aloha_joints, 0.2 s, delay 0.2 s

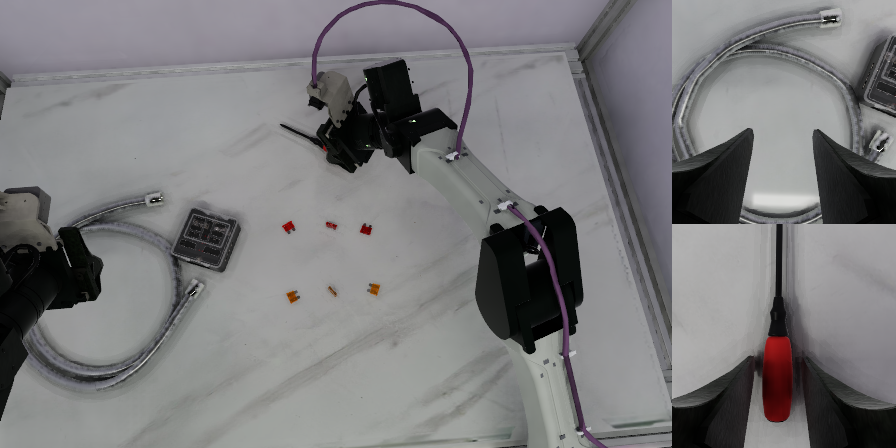R joints 18 145 121 -25 -29 -28, 561 -54 19, 39 64 -66, 84 -54 -2, 39. L joints 5 72 48 -18 4 3, 344 328 129, 75 0 -66, 1 -100 1, 49. Camera 142 -10 763, 34 -4 -94, -8 -100 1
[0.084, 1.251, 0.836, -0.309, 0.065, 0.049, 0.58, 0.306, 2.530, 2.109, -0.437, -0.500, -0.490, 0.47]

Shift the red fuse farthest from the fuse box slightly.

[0.084, 1.251, 0.836, -0.309, 0.065, 0.049, 0.59, 0.318, 2.311, 1.988, -0.379, -0.439, -0.404, 0.47]
